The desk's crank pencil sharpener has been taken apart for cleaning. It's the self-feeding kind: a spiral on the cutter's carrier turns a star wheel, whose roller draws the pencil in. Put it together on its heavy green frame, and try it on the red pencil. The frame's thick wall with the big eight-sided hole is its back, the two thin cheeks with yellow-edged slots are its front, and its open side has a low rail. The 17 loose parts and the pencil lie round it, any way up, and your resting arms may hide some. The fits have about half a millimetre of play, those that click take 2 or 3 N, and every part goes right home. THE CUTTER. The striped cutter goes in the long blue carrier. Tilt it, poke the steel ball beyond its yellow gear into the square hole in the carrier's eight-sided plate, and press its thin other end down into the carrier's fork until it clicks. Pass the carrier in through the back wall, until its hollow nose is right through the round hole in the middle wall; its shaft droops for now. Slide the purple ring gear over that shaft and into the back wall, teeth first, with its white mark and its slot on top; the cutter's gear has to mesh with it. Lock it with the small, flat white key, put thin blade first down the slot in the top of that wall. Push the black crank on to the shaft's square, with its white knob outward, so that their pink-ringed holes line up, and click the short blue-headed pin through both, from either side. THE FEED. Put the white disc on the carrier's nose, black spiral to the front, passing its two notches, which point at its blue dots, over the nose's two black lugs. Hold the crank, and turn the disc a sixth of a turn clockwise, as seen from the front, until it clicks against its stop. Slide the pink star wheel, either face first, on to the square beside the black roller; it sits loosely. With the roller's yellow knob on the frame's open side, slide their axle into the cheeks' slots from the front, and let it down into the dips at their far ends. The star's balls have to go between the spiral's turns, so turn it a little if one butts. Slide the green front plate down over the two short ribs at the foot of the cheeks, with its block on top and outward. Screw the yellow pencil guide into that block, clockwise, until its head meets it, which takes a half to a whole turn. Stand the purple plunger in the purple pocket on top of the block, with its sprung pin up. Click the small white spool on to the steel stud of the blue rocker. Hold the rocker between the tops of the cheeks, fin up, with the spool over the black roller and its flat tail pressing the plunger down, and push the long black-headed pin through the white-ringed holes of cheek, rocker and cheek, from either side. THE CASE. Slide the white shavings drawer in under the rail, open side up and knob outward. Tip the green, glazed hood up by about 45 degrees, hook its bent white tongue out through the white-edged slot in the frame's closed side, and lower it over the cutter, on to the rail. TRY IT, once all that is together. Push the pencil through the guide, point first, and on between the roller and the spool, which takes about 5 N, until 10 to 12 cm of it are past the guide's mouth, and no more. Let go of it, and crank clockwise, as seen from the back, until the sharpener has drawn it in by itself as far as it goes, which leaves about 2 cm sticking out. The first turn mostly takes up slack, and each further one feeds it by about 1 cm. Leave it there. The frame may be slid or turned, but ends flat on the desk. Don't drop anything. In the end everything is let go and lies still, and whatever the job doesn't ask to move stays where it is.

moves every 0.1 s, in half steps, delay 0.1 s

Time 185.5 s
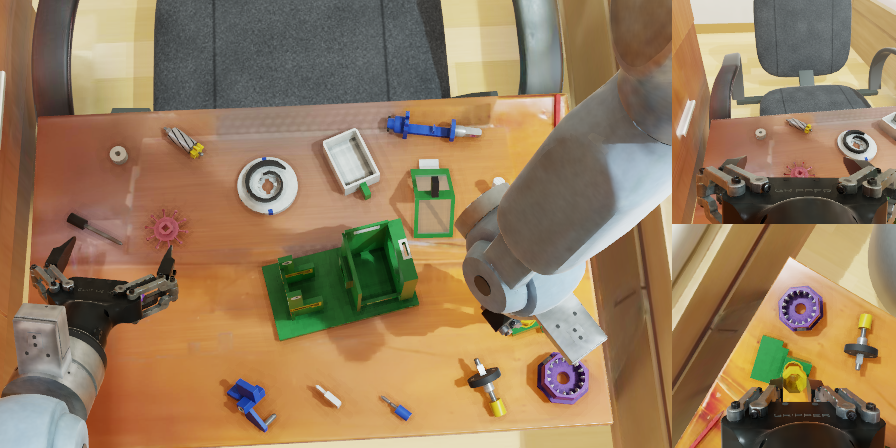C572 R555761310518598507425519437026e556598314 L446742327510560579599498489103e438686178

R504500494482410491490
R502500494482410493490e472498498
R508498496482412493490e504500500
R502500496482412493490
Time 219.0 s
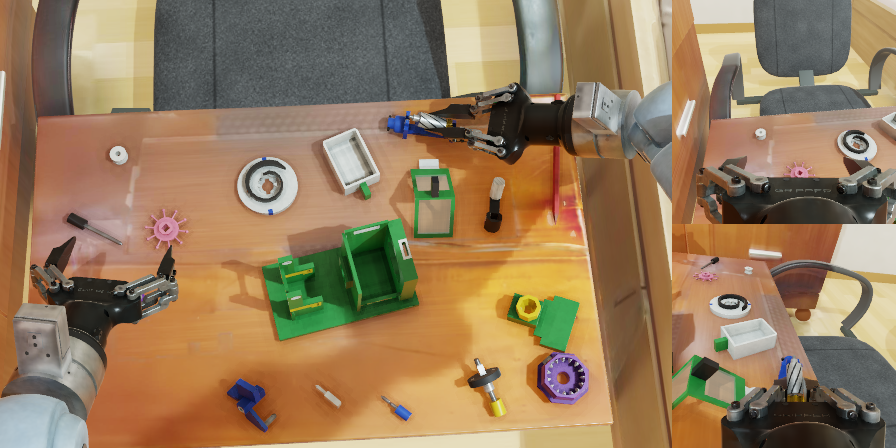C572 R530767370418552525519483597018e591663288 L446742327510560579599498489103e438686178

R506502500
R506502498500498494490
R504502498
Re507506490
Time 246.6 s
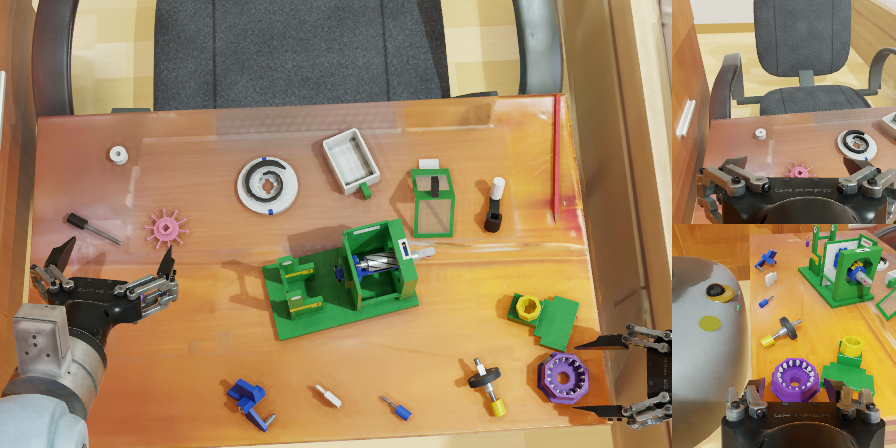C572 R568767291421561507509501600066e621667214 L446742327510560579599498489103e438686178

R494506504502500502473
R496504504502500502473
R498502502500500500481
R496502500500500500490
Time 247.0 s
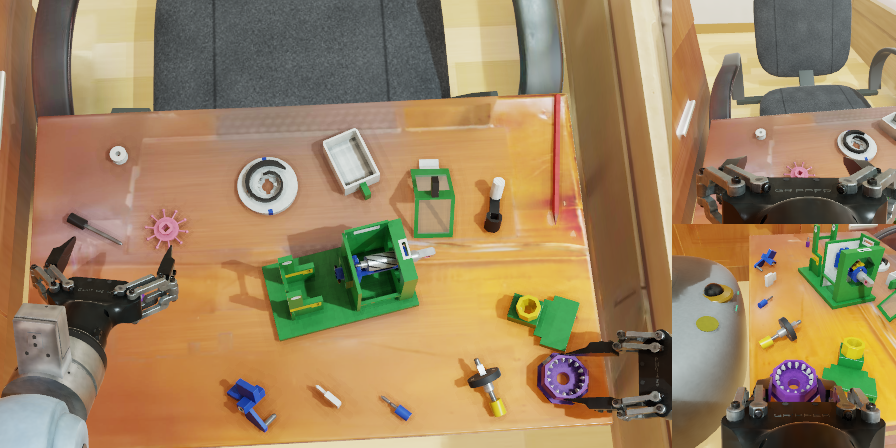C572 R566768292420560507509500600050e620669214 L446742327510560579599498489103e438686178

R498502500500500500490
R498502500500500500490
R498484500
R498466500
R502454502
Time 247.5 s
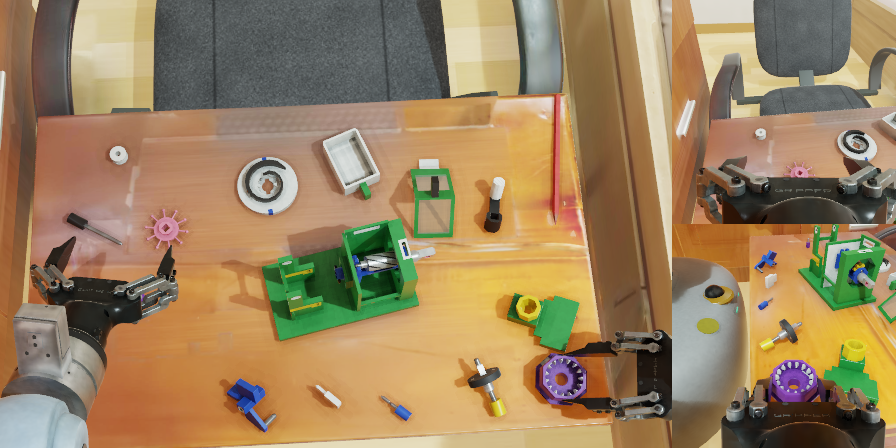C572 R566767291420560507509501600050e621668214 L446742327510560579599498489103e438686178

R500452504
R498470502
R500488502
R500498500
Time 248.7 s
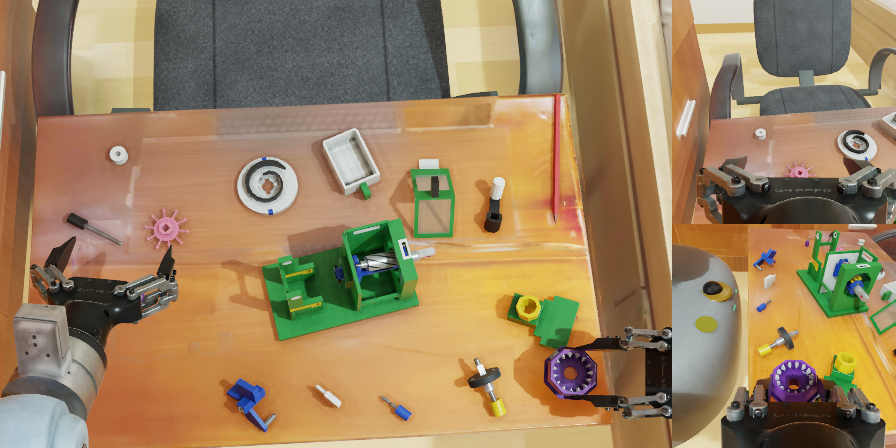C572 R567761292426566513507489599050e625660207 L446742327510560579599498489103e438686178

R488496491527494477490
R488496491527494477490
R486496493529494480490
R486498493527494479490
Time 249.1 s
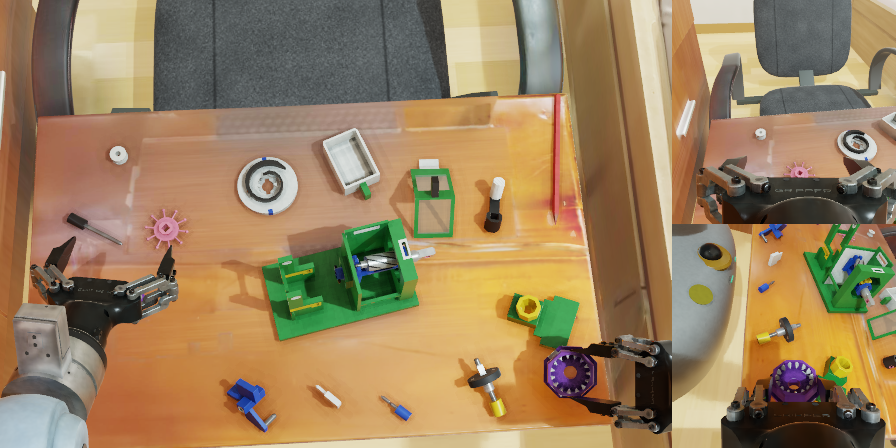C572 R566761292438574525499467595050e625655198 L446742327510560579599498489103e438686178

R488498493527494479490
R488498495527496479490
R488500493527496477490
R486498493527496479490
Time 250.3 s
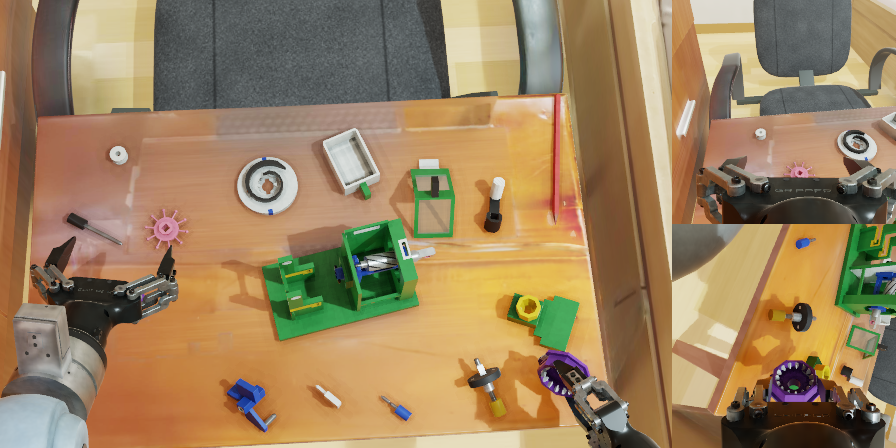C572 R564761291471568567462428558050e612652175 L446742327510560579599498489103e438686178

R495510488525496479490
R495510488525496477490
R495510490525496477490
R495510490525496477490
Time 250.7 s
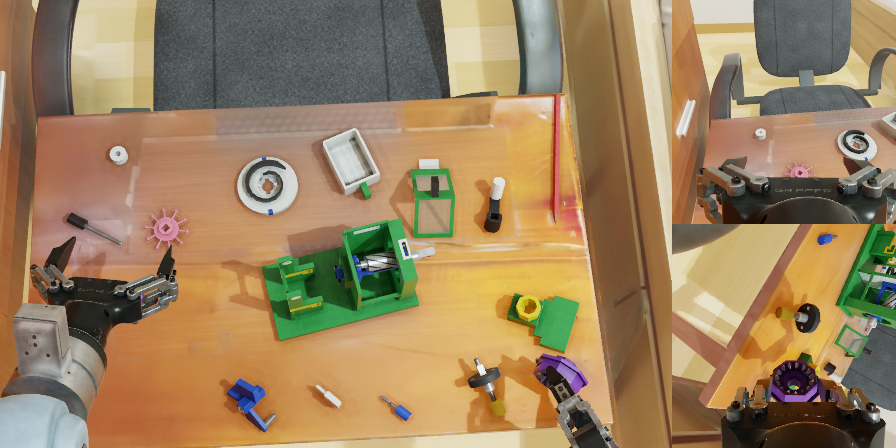C572 R563761290478559578449425542050e607654171 L446742327510560579599498489103e438686178

R496508492525496477490
R496510492525496477490
R496510494525496477490
R496512492525496477490
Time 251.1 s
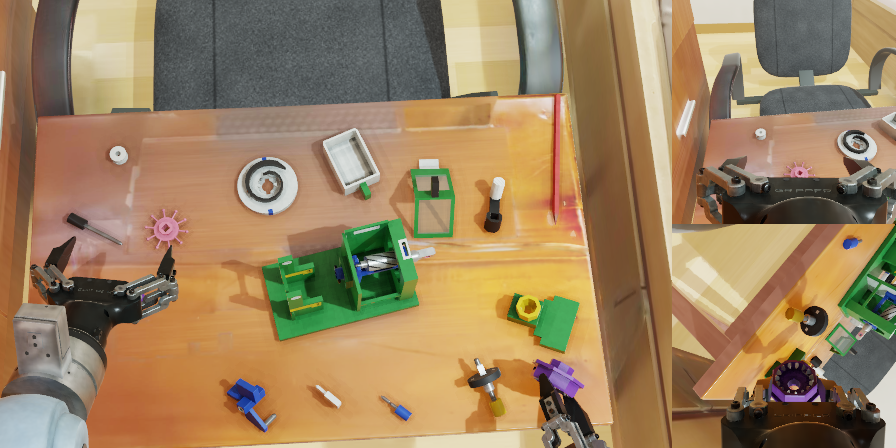C572 R562761289485543589434429523050e600659169 L446742327510560579599498489103e438686178

R498510494515498487490e451524485
R500512494e465512486
R506504498
R502504498
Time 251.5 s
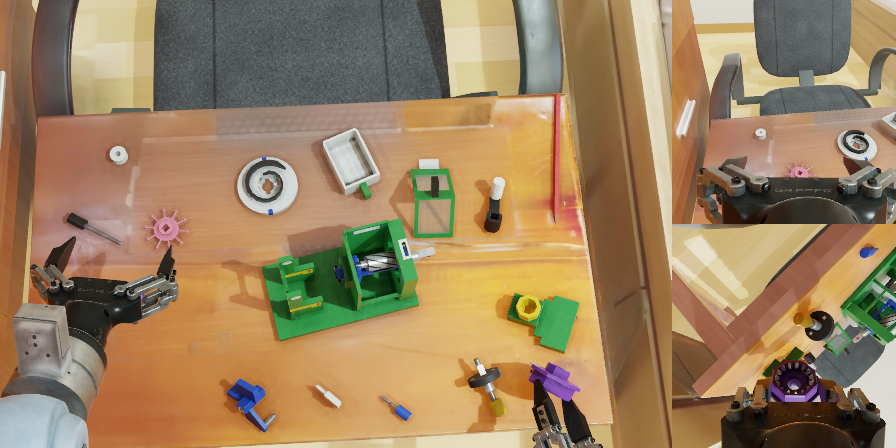C572 R561762289486536592428432516050e593663168 L446742327510560579599498489103e438686178

hold
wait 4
R498508500
R498514500498498500490
R498512500
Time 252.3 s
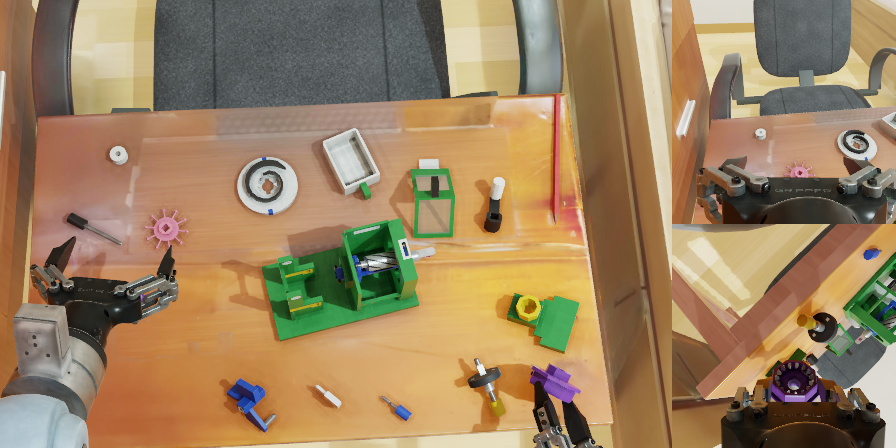C572 R561764288487537592428432516050e592663168 L446742327510560579599498489103e438686178

R500510500e470508490
R500514500e465512488
R504512498500500502490
R504510500
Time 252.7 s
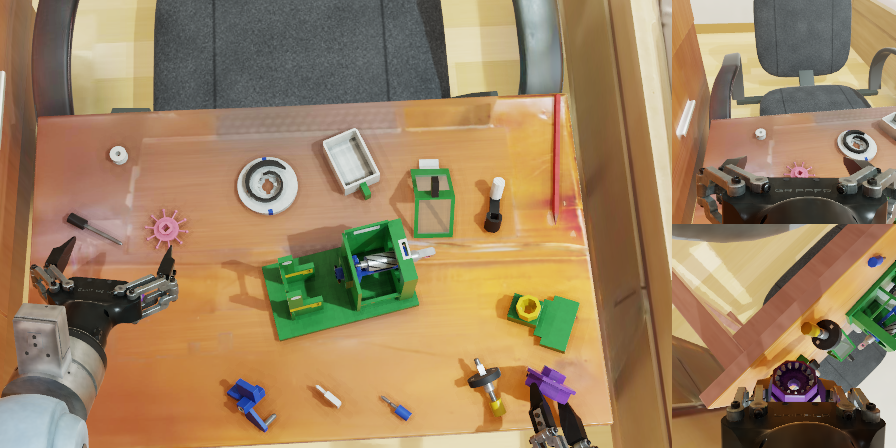C572 R561766288485537592428432516050e589665167 L446742327510560579599498489103e438686178

R504506502
R502506502e482506495
R502506502e480506495
R502504500
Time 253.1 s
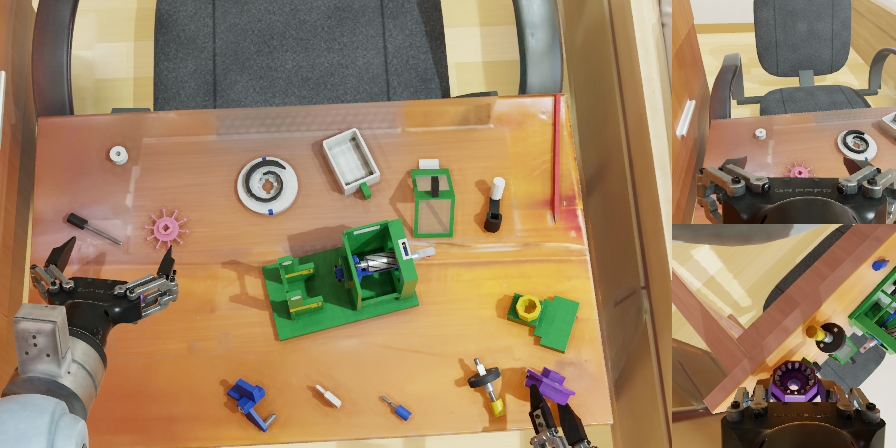C572 R561767288484537592429432515050e587666167 L446742327510560579599498489103e438686178

hold
hold
hold
R500500502500500500514
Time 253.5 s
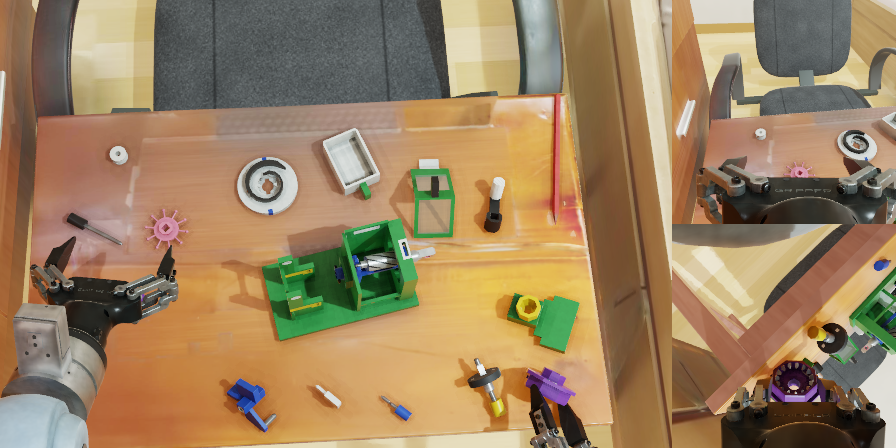C572 R561768288485537592429432515050e586666166 L446742327510560579599498489103e438686178

R500500502500500500509
R502500500500500500507
hold
hold
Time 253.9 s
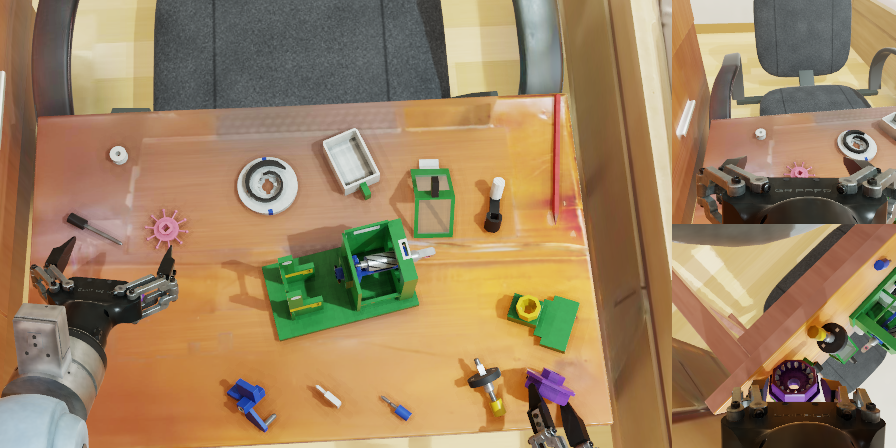C572 R561768288485537592429432515058e586666166 L446742327510560579599498489103e438686178

hold
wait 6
R503494482
R506486466
R506480456
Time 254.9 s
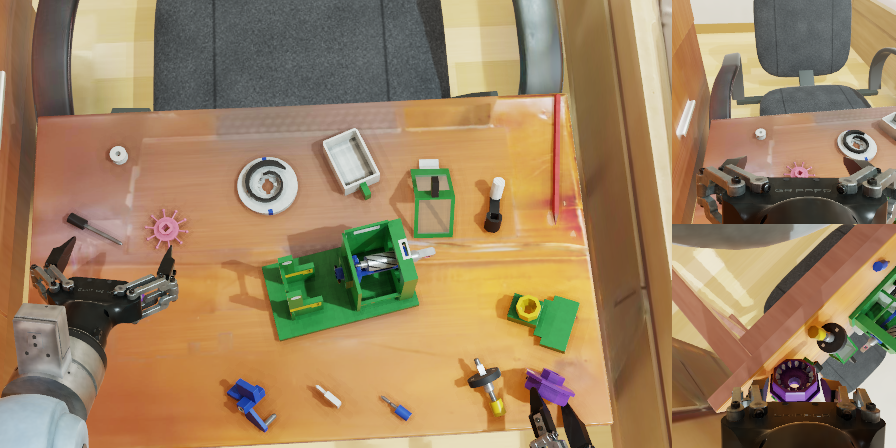C572 R562767286485537592429432516058e586665165 L446742327510560579599498489103e438686178

R506476458498500500500
R503466476489502513484
R500454498482506527484e525452479
R495442516482506531488e529454486
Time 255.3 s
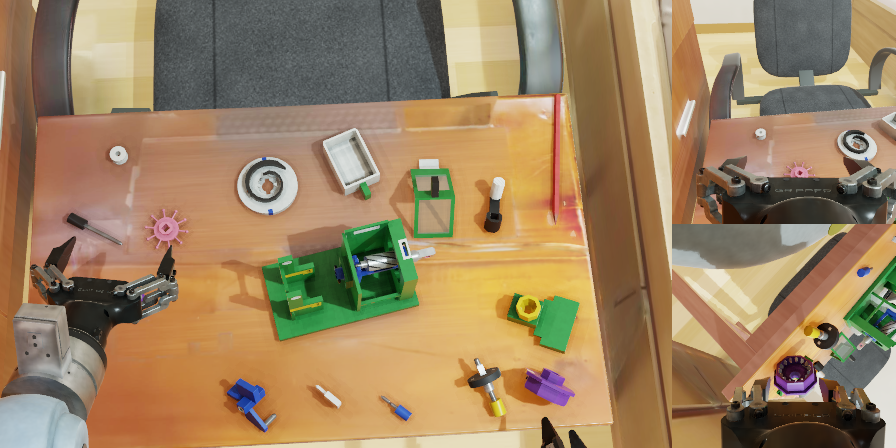C572 R563763279483542589434428521050e589657161 L446742327510560579599498489103e438686178

R491444518482506533500
R493446518482504531500
R493448518480502531500
R493452518480502531500
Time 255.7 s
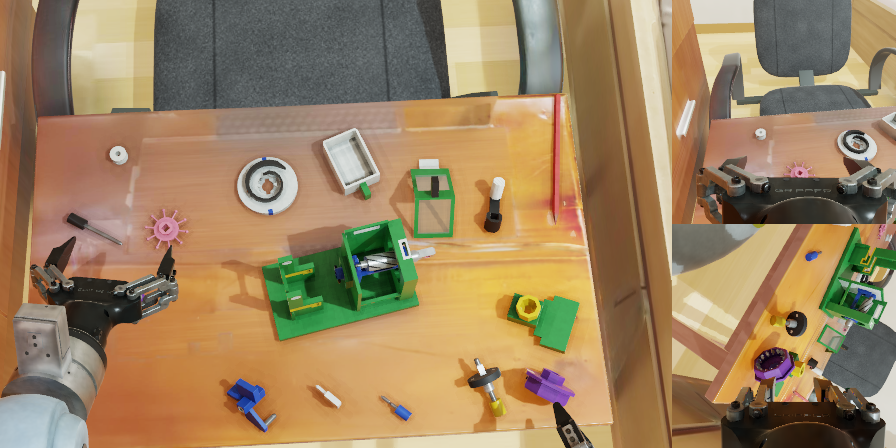C572 R562755281477549584451420534043e594649159 L446742327510560579599498489103e438686178

R493454518478500529500
R493464518477496525500
R493468520475490523500
R493480516473484517500
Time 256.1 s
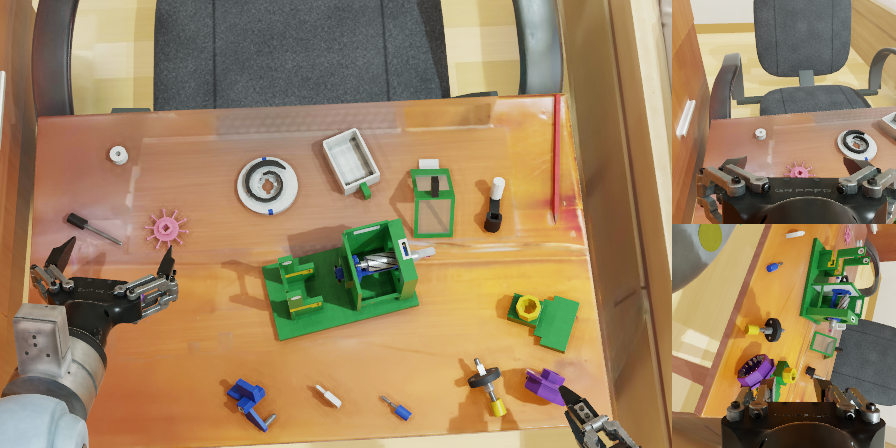C572 R561747283464558573471419551043e604643162 L446742327510560579599498489103e438686178

R495490516473478511500
R495494518474474507500
R497494520474474503500
R499496518474474497500
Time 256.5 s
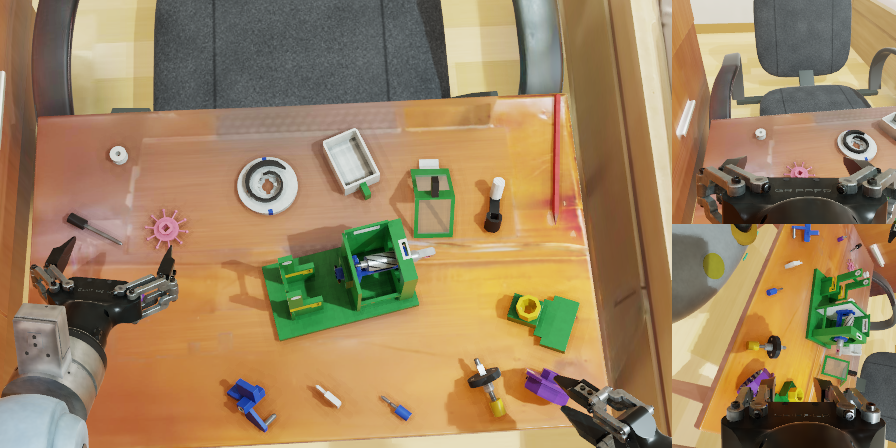C572 R559746285449568552469429563043e617642174 L446742327510560579599498489103e438686178

R497498516474472493500
R497498516475472489500e566492608
R497498516477472487500e562488616
R499500514477472483500
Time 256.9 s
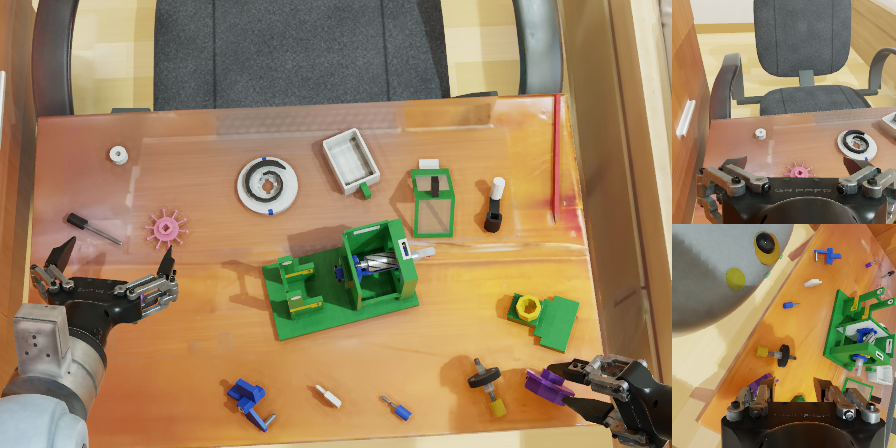C572 R559746287445579527453444568043e629642193 L446742327510560579599498489103e438686178

R499500514477474481500
R499500516479476479500
R499500516481476477500
R497498518481478475500
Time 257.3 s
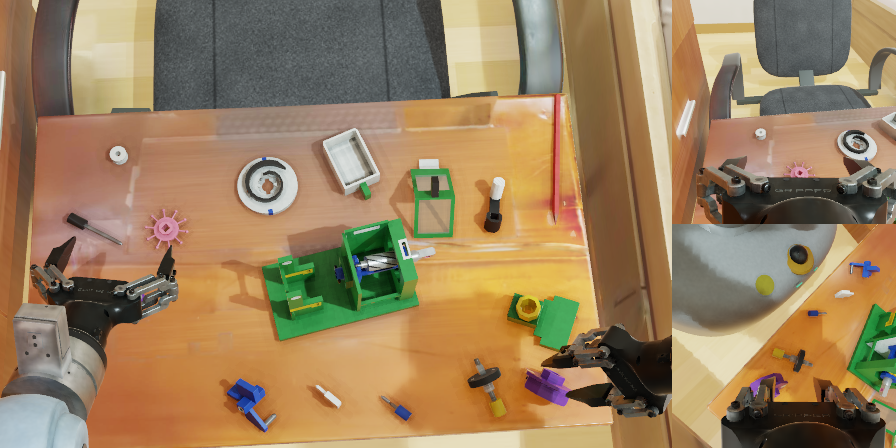C572 R559746288455589503434464565043e635644213 L446742327510560579599498489103e438686178

R495496522483482473500
R493498520484484471500
R491500518484486471500
R489504517486490469500e467542596
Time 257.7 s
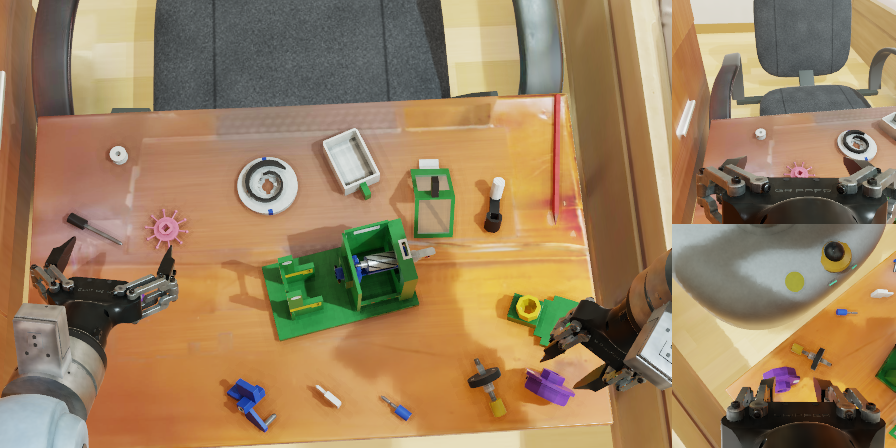C572 R560746289473595487421486560043e630656226 L446742327510560579599498489103e438686178

R493508518486492467500e485496625
R499514516486494465500
R503518516486498463500
R501520514486500461500e465438662
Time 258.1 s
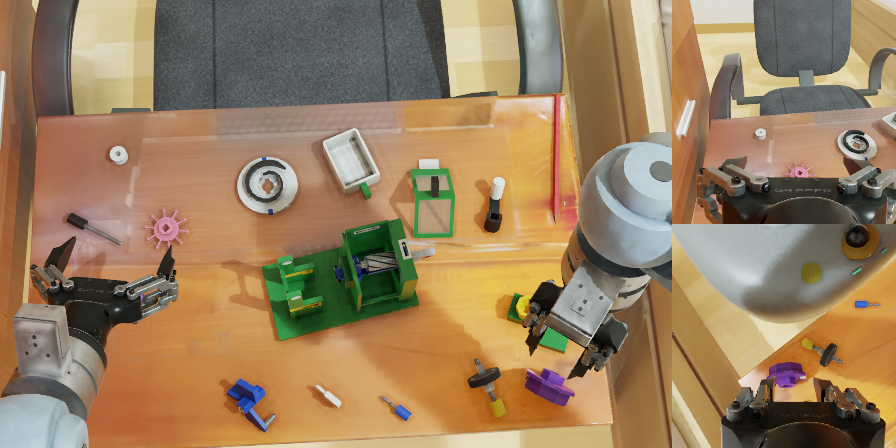C572 R558749291498596474418514556043e624657253 L446742327510560579599498489103e438686178

R507520516486500459500e445436661
R509522521488500459500
R511522521488500461500
R509520517488500463500
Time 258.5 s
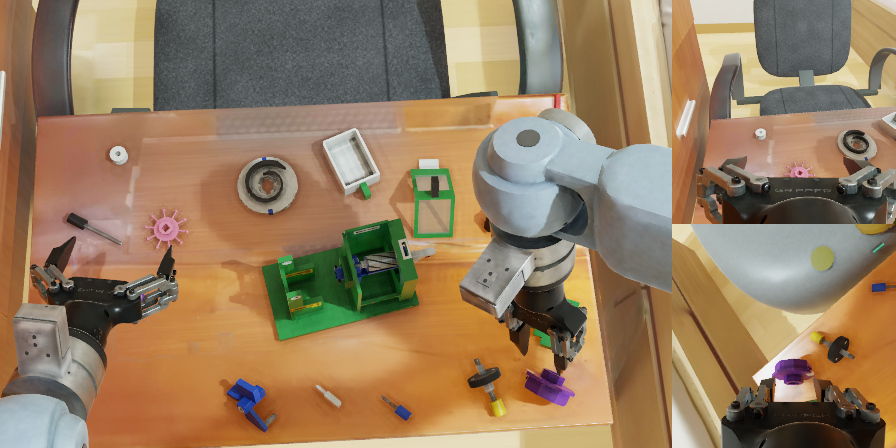C572 R557753293523590463426540554043e613647282 L446742327510560579599498489103e438686178

R511518519492502467500e409466589
R511514517493502474500
R511508515499500484500
R505508510497500484500e448486533
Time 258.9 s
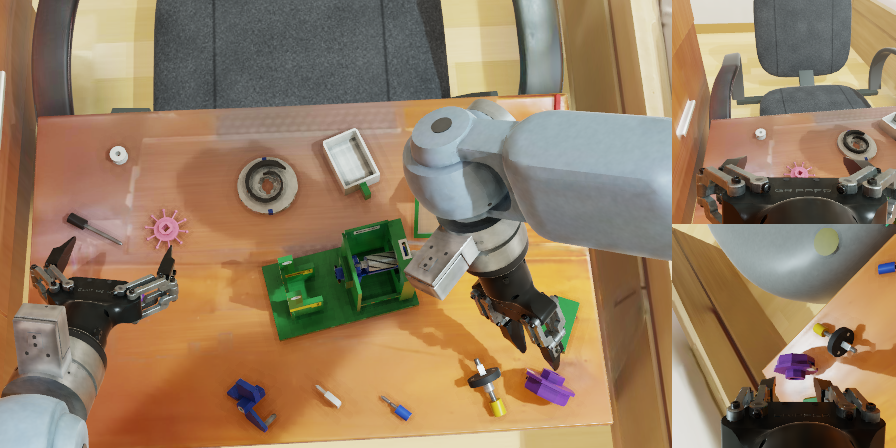C572 R558756295539582457436557551043e596643298 L446742327510560579599498489103e438686178

R504510506495500480500e428484542
R501512516495500478500
R507510512495502482500
R505504510499502490500
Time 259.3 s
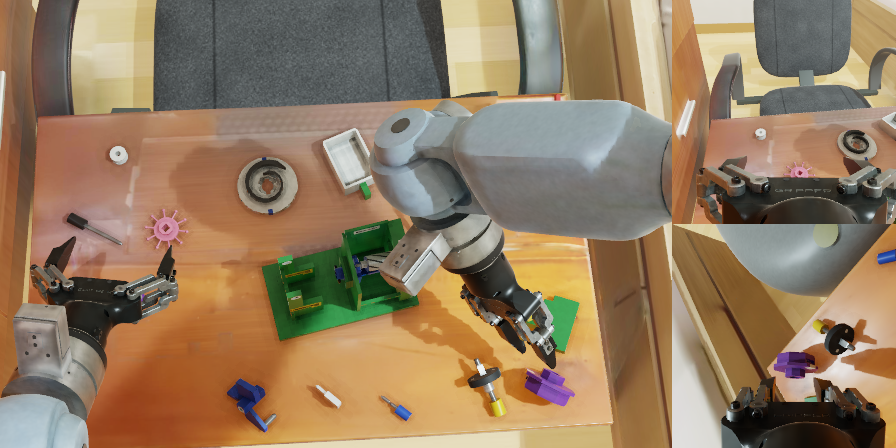C572 R558758295547575454443566549043e585641304 L446742327510560579599498489103e438686178

R506500508e485490509
R504498504e494490506
R502498504
hold
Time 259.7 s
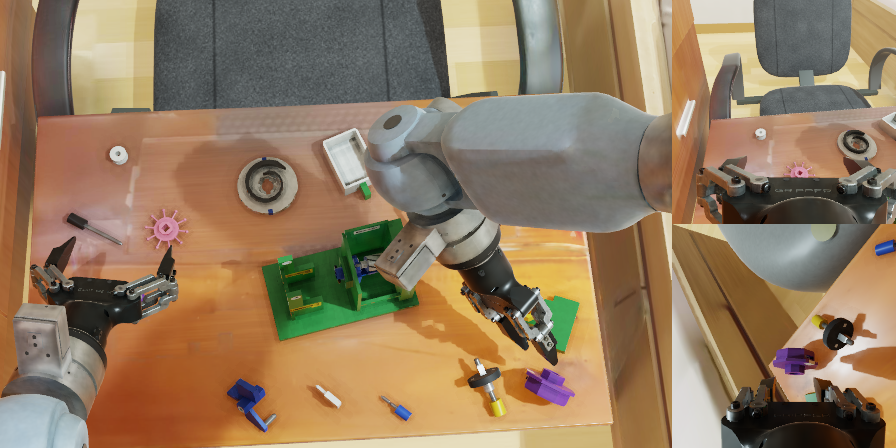C572 R559759296550573453446568549043e581641306 L446742327510560579599498489103e438686178

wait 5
R509518486
R519536475
R526540469e492504502
R525534475e488494507
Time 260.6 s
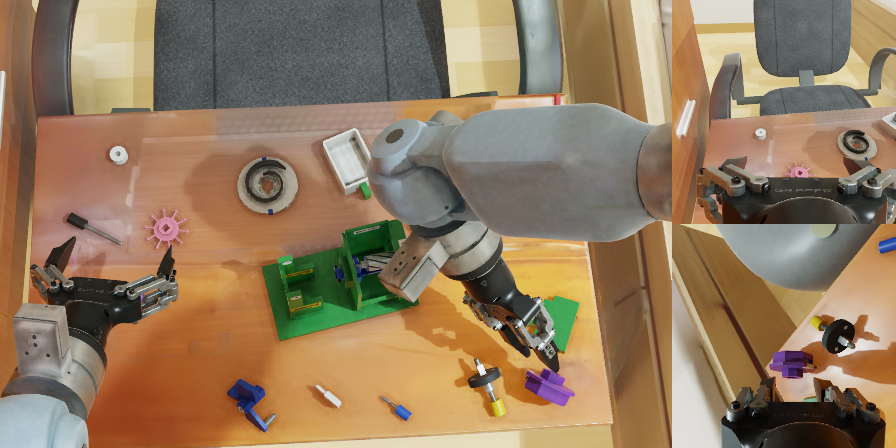C572 R560763293549573453446568549043e581642306 L446742327510560579599498489103e438686178

R518520493
R512512495
R506508496502500500473
R504504496502500498473e492492506
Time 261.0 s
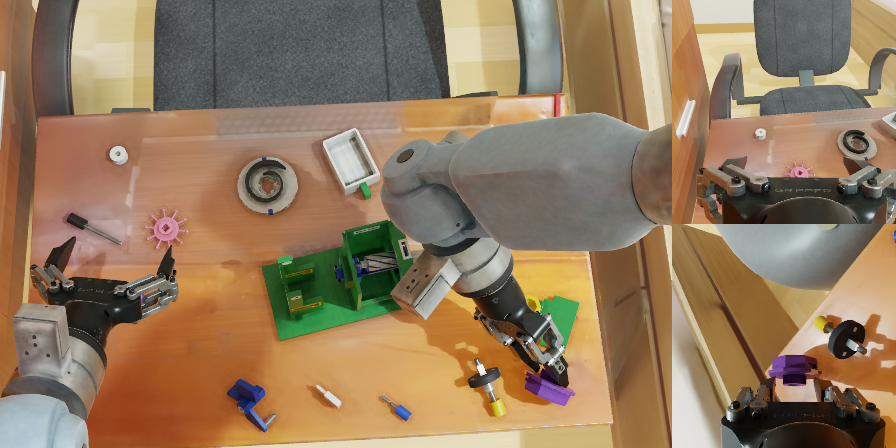C572 R563767291550573454446568549039e579641306 L446742327510560579599498489103e438686178

R502502496500502500480e490492505
R500500502500500500490
R502500502500500500490
R502500502500500500490
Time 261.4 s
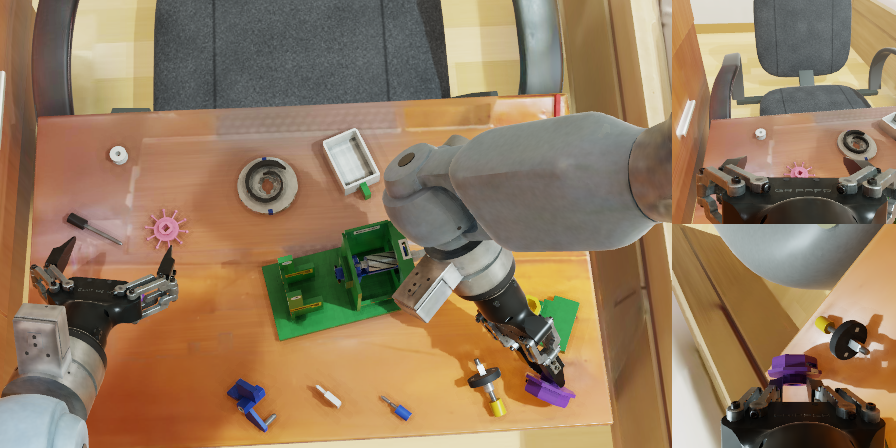C572 R564767290550573454446568550026e578640307 L446742327510560579599498489103e438686178

R500484500
R500466500
R500454500
R500454498e497446516
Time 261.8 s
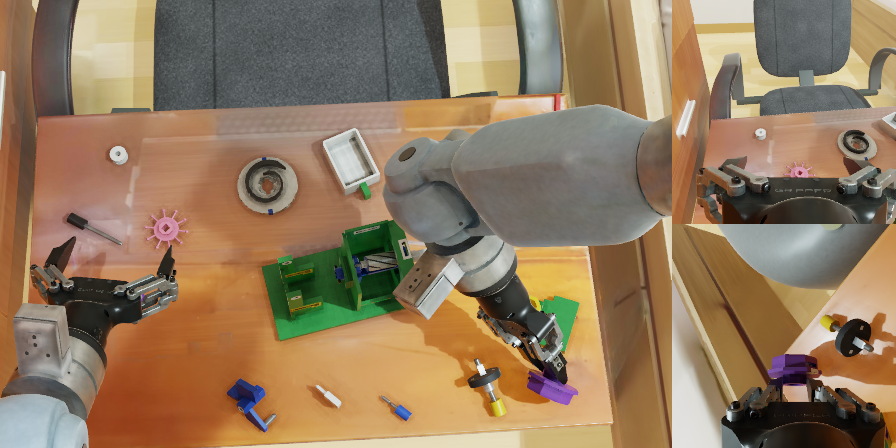C572 R564763291550573454446568550026e579637308 L446742327510560579599498489103e438686178

R500472498e489460513
R504490504
hold
hold
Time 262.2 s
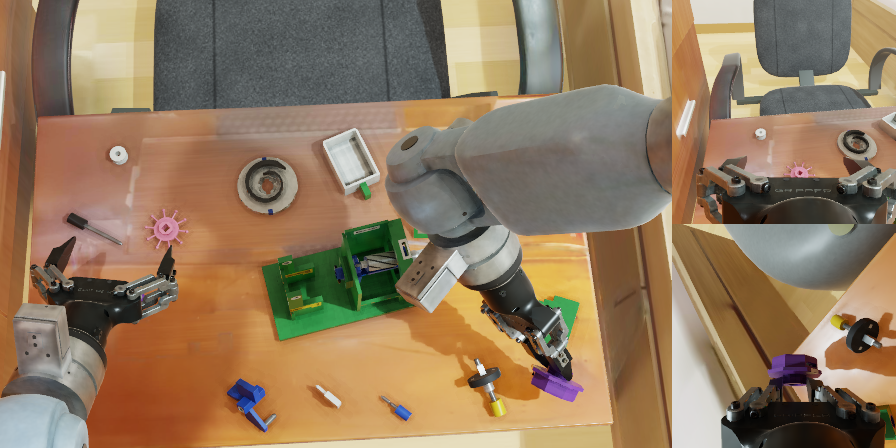C572 R564758291550573454446568550026e579632309 L446742327510560579599498489103e438686178

hold
hold
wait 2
R499482518509504511490
R498466536521508523490
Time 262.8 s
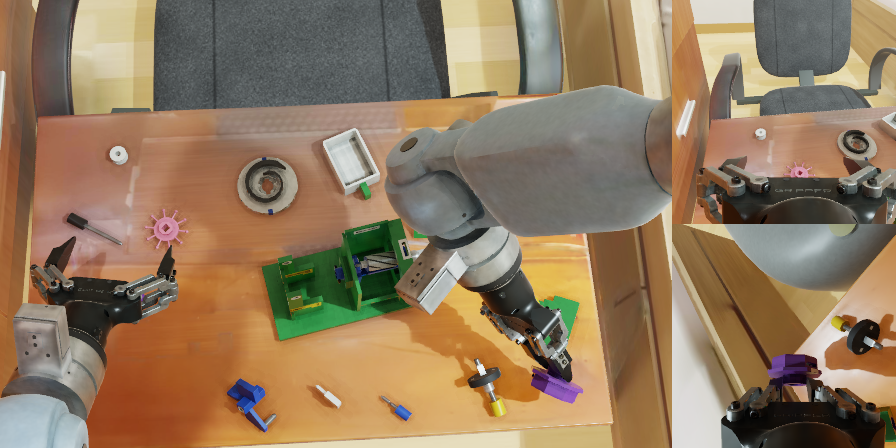C572 R563758291549574454446567551026e581630309 L446742327510560579599498489103e438686178

R501456546525510527490
R496456538522510529490e586424469
R494460536522510529490e584436461
R498460538523510527490
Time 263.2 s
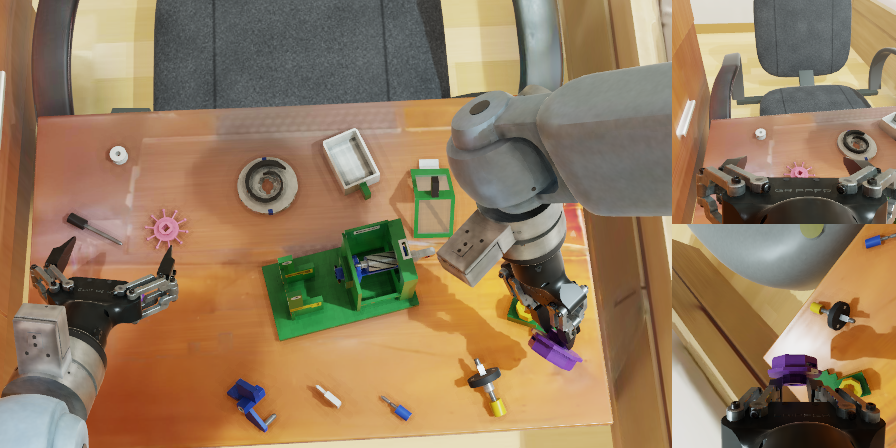C572 R563751300530589465439546564026e597618304 L446742327510560579599498489103e438686178

R492474534523510527490
R488482535524510529490
R488492531524510529490
R486496531523510527490
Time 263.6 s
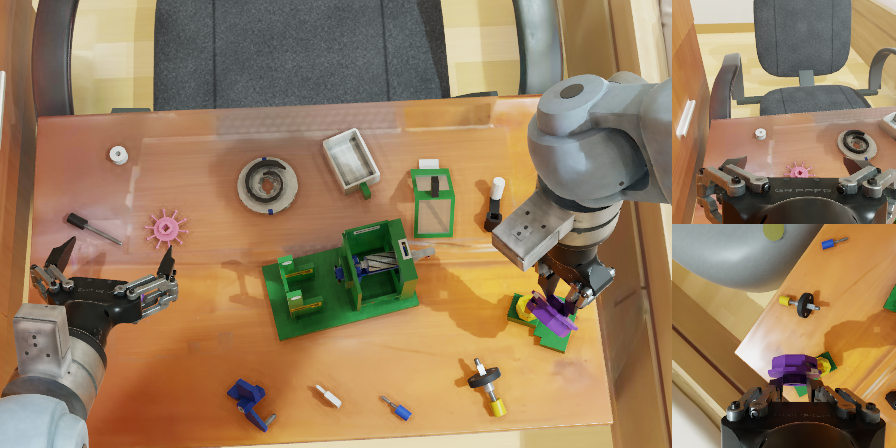C572 R562747308509598480437521575026e613611293 L446742327510560579599498489103e438686178

R482498529523508527490
R482498531522510529490
R481500525522510529490
R481500525523510527490
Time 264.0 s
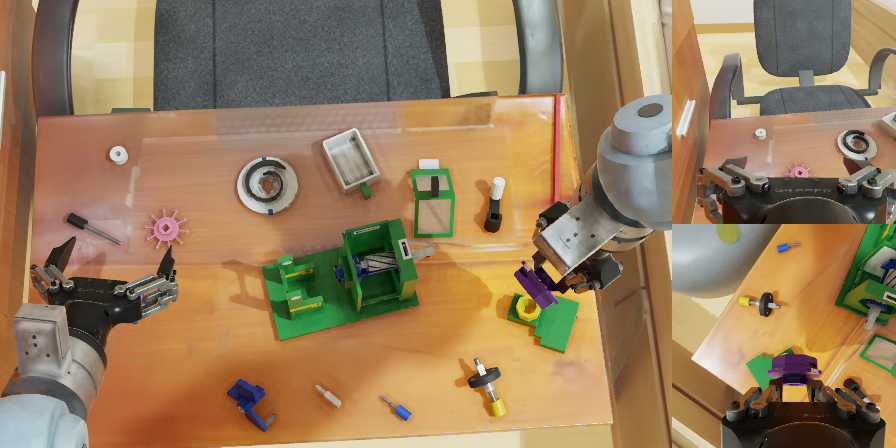C572 R558746315488599498441495581026e624611281 L446742327510560579599498489103e438686178

R477498521523510527490
R477500523523510527490e535524444
R473506519523510527490e527528451
R471510518523512527490
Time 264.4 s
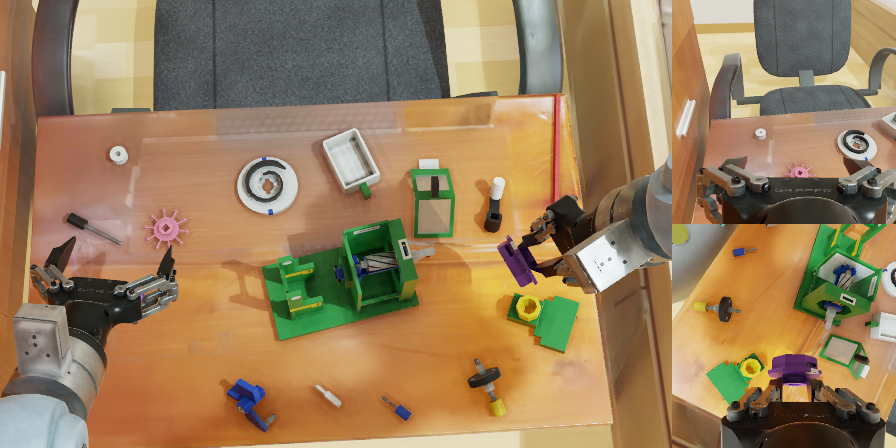C572 R553746322470594517450469581026e631614271 L446742327510560579599498489103e438686178

R469524514521510527490
R469536514521510527490
R475546513519510525490
R479544509517508521490
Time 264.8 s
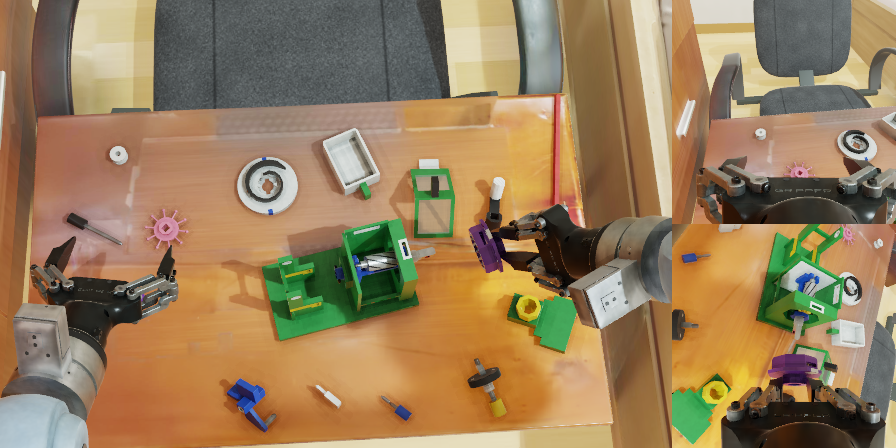C572 R546749326455583533463449578026e633620267 L446742327510560579599498489103e438686178

R486538507513506515490
R494524504506504506490
R494518504506502506490
R491514510508504508490
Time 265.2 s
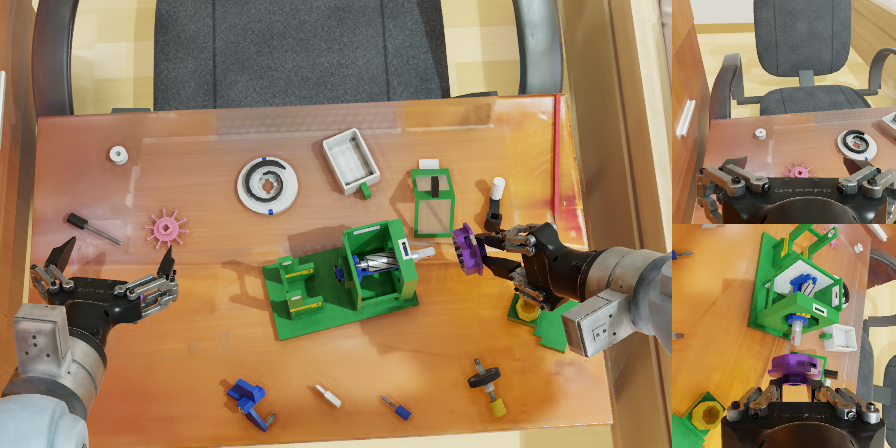C572 R541756328447573543473438574026e630628270 L446742327510560579599498489103e438686178

R494520504506504508490
R494516506506502506490
R496516506506502506490
R496514506506502506490e496524496
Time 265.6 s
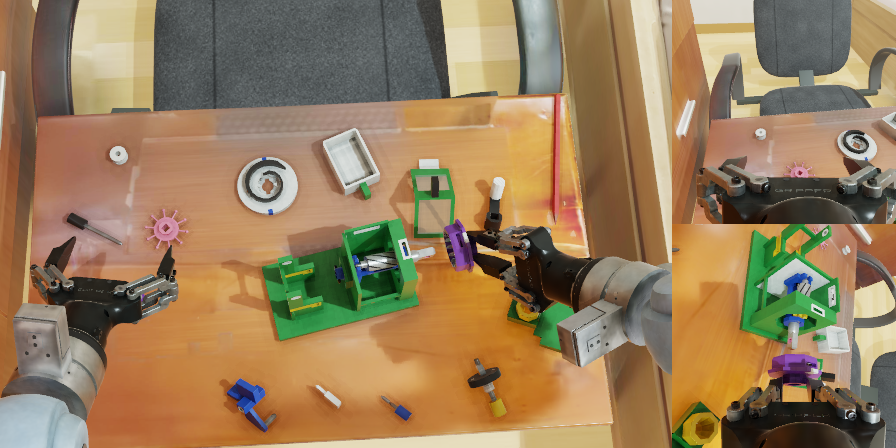C572 R539758329444568547479433571026e628632271 L446742327510560579599498489103e438686178

R496516504506502504490
R498512504504502504490
R500508502
R504502502
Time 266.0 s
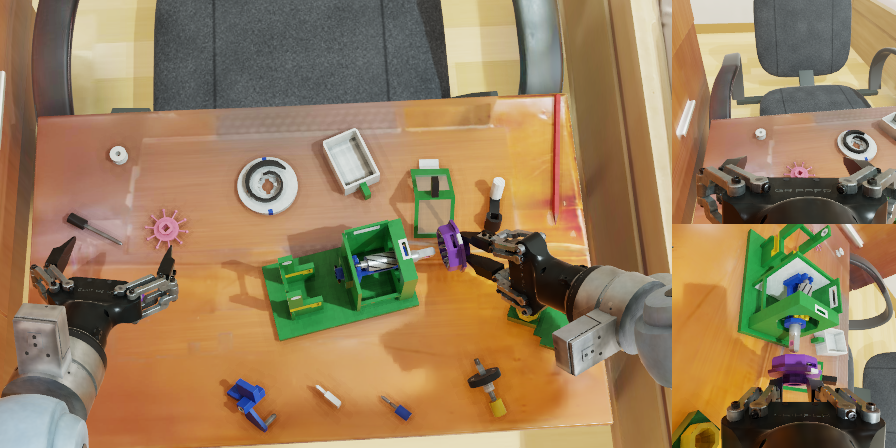C572 R538760329442564550482430569026e627636271 L446742327510560579599498489103e438686178

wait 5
R494500498
R488502495
R478500493
R472500492
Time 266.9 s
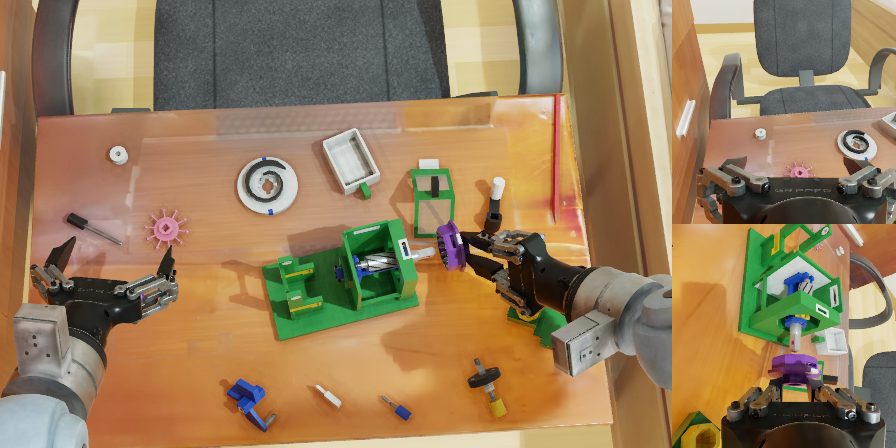C572 R537761329442564550482430569026e627636271 L446742327510560579599498489103e438686178

R472498492
R476500493
R482498495
R486498497
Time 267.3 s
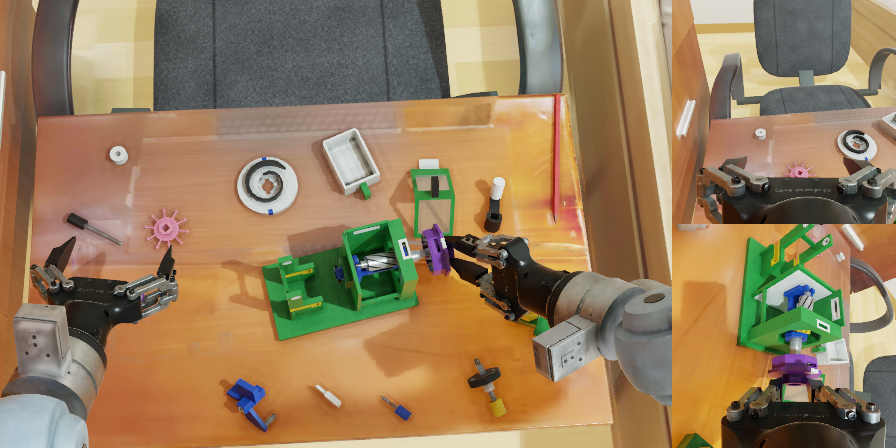C572 R533761328442564550482430569026e626638272 L446742327510560579599498489103e438686178

R488498497
R486500495
R486498495
R488498495
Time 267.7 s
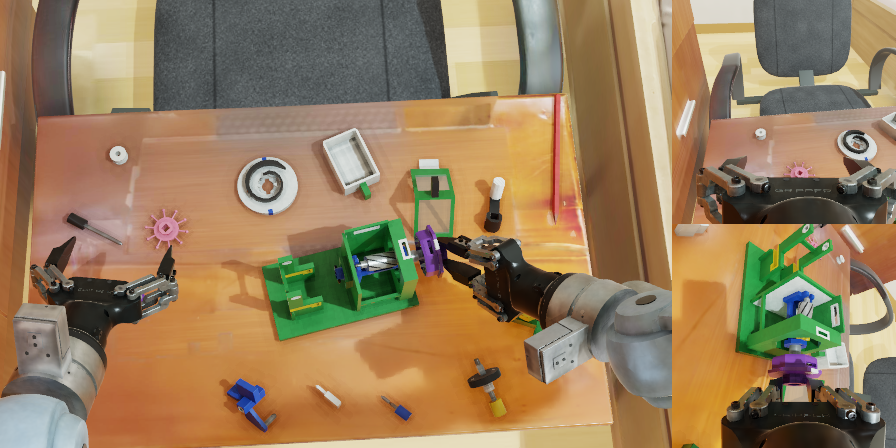C572 R531760328442564550482430569026e625638272 L446742327510560579599498489103e438686178

R488496497
R488494497
R488494497
R490492497
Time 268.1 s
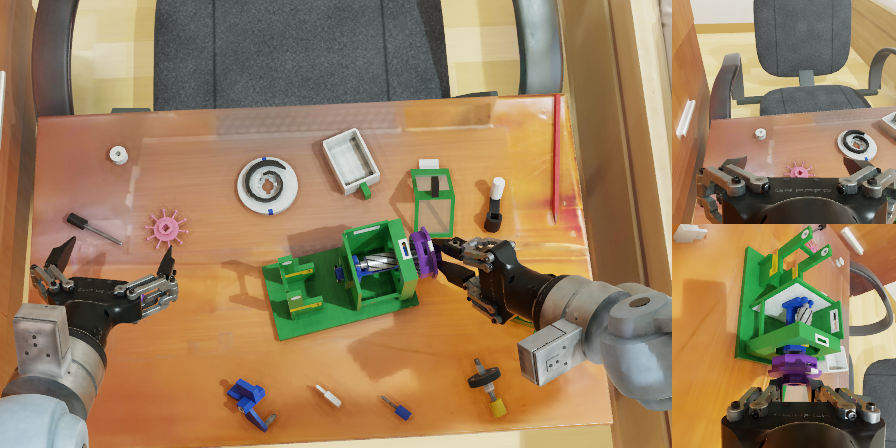C572 R529760327442564550482430569026e625638273 L446742327510560579599498489103e438686178

R492494500
R496496500
hold
hold
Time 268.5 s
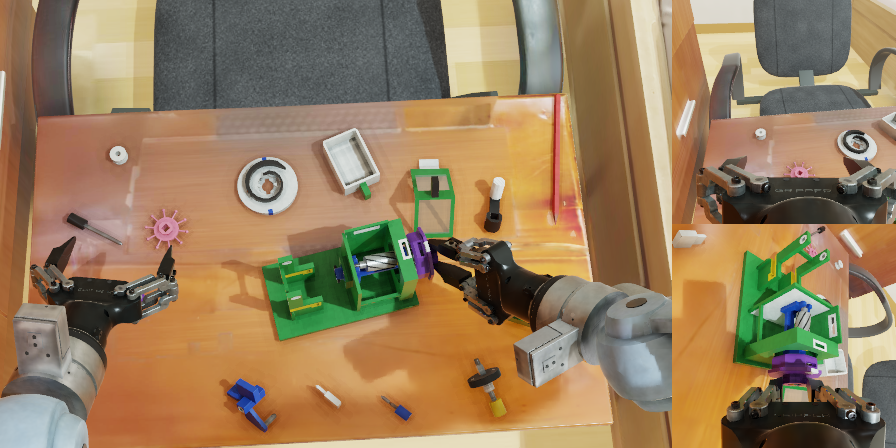C572 R528759327442564550482430569026e625638273 L446742327510560579599498489103e438686178

R496498500
R494498500
R494498500
R492498500
R492498500
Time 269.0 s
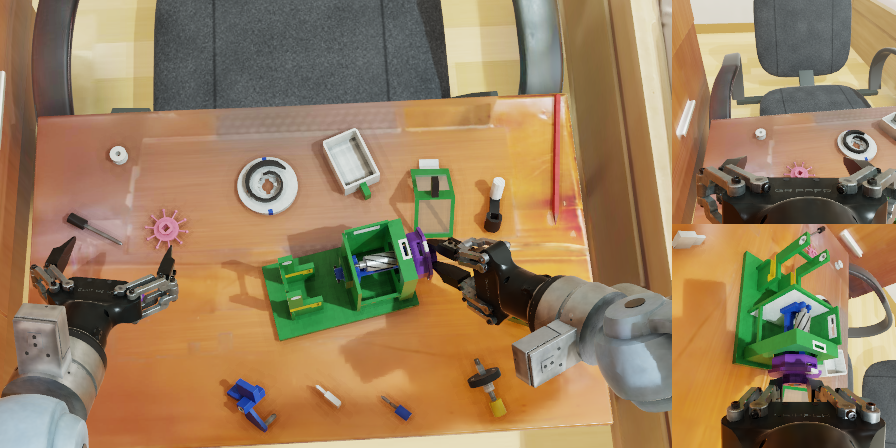C572 R528759327442564550482430569026e625638273 L446742327510560579599498489103e438686178

R490500497
R490500497
R490500497
R490500497
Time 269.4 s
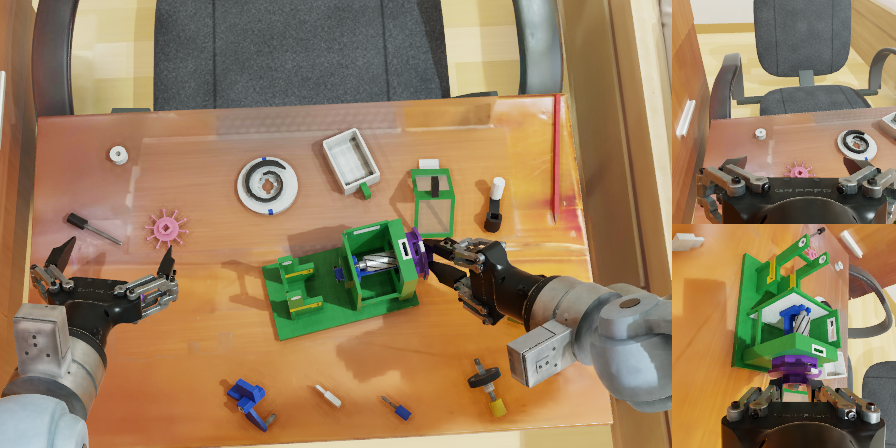C572 R527759327442564550482430569026e625639273 L446742327510560579599498489103e438686178

R490500495
R488500495
R488500495
R488498497
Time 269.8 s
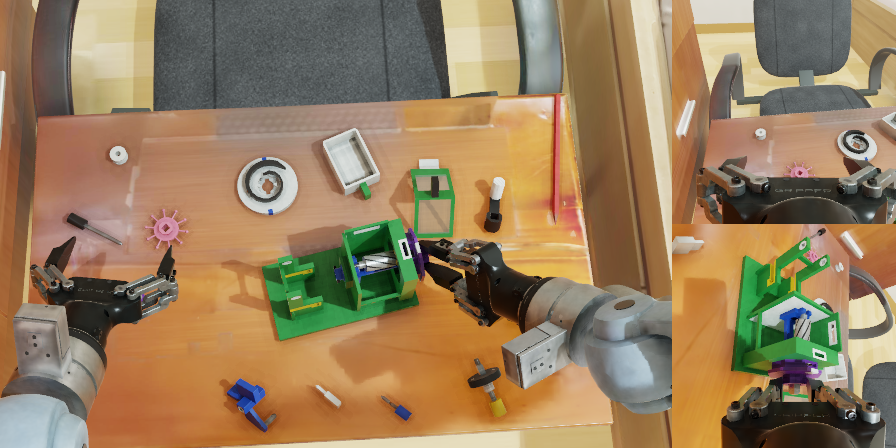C572 R526759326442564550482430569026e624639274 L446742327510560579599498489103e438686178

R488498497
R488500497
R488500497
R492500498
